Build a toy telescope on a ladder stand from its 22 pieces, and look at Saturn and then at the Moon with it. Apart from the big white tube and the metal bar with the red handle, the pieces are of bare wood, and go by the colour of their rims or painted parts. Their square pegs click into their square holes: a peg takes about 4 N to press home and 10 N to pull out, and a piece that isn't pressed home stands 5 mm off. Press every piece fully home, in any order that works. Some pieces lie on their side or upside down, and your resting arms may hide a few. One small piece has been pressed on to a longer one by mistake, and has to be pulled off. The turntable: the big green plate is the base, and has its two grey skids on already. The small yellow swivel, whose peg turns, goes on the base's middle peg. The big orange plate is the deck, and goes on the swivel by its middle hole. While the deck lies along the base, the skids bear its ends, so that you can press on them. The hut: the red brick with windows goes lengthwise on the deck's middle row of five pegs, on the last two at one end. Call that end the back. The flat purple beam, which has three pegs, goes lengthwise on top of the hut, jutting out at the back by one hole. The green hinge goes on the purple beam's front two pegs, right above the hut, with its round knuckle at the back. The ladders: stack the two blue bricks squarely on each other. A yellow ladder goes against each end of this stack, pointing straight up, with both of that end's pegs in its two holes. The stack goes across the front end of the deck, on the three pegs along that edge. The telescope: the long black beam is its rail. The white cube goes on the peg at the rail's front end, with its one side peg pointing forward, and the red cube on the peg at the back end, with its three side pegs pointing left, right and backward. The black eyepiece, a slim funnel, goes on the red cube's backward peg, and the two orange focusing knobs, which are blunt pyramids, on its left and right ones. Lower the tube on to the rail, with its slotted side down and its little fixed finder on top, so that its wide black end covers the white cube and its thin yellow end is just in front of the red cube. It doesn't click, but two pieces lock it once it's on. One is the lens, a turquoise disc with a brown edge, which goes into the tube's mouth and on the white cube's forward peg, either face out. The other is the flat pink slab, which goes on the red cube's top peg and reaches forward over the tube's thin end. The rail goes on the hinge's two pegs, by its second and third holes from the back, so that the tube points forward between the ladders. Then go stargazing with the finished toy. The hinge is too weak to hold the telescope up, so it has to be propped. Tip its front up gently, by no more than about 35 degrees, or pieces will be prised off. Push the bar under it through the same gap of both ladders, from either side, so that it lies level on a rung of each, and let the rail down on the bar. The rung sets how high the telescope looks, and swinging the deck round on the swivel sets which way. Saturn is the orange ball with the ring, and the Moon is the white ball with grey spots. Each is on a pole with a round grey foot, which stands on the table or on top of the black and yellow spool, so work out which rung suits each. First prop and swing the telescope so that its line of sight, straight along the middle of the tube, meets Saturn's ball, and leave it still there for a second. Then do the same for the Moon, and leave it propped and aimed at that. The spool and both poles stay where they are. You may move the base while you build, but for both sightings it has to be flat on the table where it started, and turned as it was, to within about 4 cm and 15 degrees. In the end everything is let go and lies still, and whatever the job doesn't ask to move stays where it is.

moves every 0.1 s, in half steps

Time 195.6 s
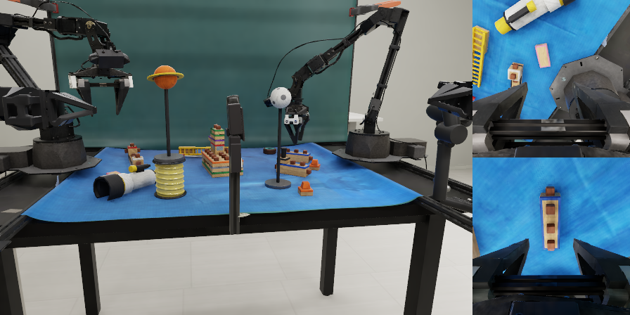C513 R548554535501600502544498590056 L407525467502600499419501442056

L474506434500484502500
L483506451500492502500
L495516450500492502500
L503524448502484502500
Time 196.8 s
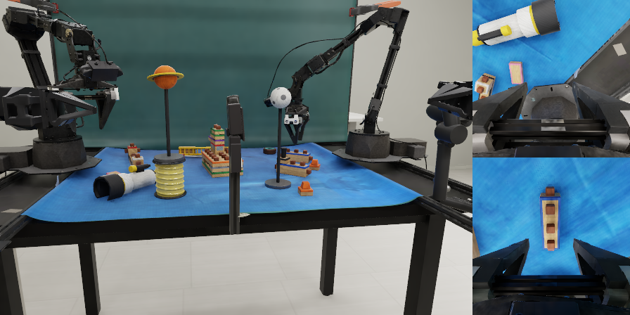C513 R548554535501600502544498590056 L405532448500600499432500427056

L507516482
L507514482502496500500
L505514482
L505510486
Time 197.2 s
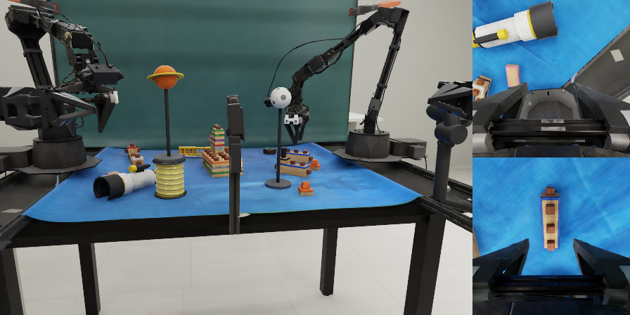C513 R548554535501600502544498590056 L405534445500600499433500425056

L507506490
L506504494
L506504494
L506502494
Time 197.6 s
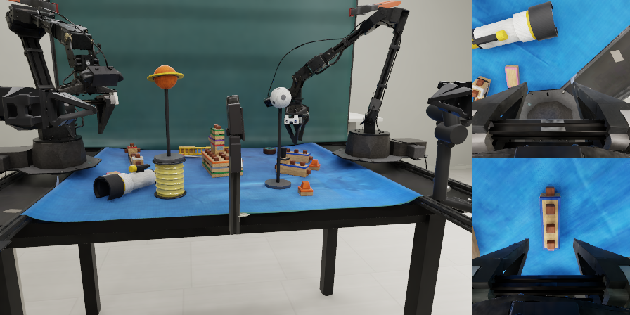C513 R548554535501600502544498590056 L405535445500600500433500426056

L504502496
L504498496
L504498496
L502498498
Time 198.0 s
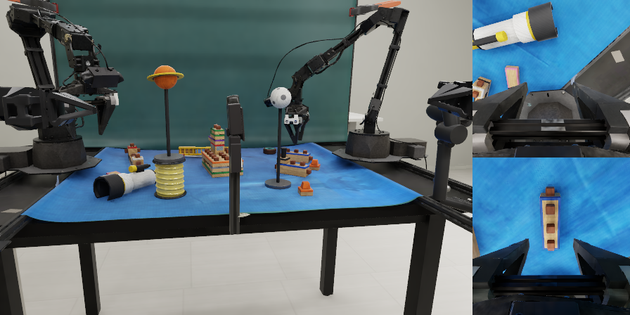C513 R548554535501600502544498590056 L405535445500600500433500426056

hold
hold
R500522500498500500495
R498540500498500500495
R504542500
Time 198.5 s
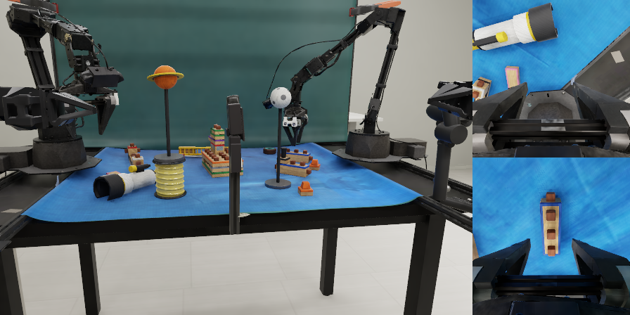C513 R547557536500600502544498590052 L405535445500600500433500426056

R508542498
R510540497
R510536495
R510528497
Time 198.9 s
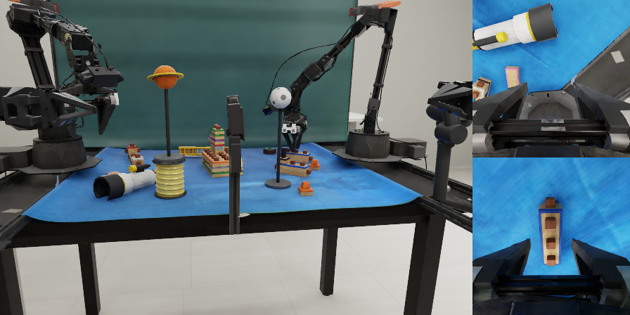C513 R547562536500600502544499590052 L405535445500600500433500426056

R512524495
R512524495
R512526495
R510526495
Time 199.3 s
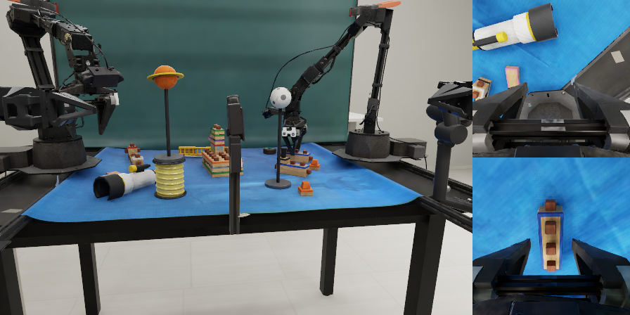C513 R547565536500600502544499590052 L405535445500600500433500426056

R512526495
R512518495
R512512495
R512510495
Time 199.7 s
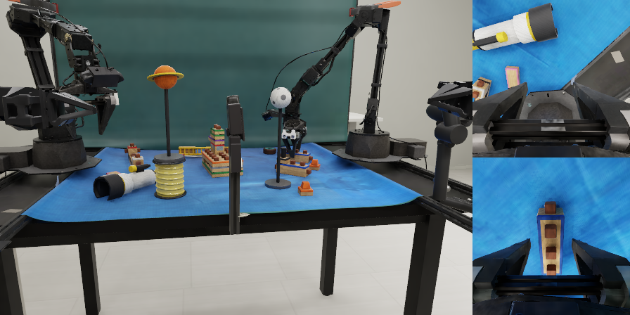C513 R547567536500600502544499590052 L405535445500600500433500426056

R512510495
R512508495
R512508495
R510506497
R506504496
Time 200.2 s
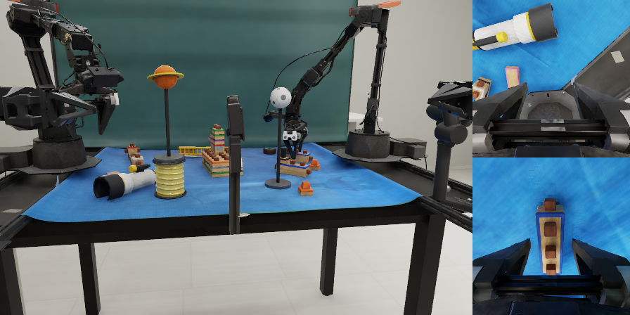C513 R548568535501600501544499590052 L405535445500600500433500426056

R504502498
hold
hold
hold
hold
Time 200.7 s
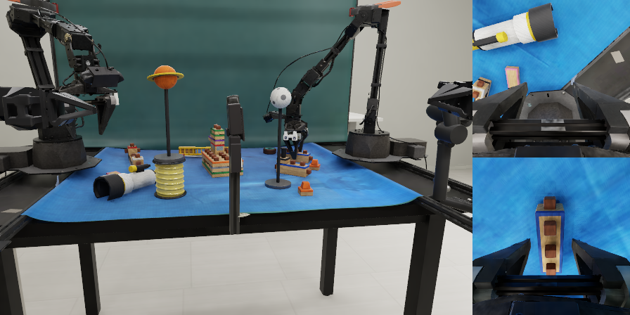C513 R548568535501600501544499590052 L405535445500600500433500426056

R500500500500500500468
R500500500500500500468
R500500500500500500482
R500500500500500500490
